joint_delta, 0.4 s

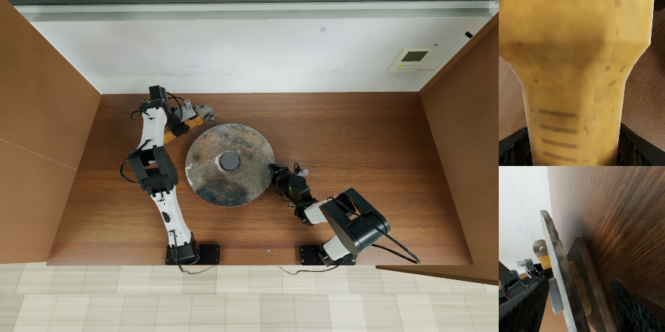R joints 29 99 16 59 -3 94, 319 -57 57, 77 49 -41, -38 -16 -91, 61. L joints 12 137 122 -57 12 69, 533 335 69, 34 -14 -93, -81 -55 -21, 61. Camera 10 31 897, 37 1 -93, 0 -100 -1

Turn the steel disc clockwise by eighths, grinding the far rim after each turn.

R352581657400154283501 L499497487502498503459
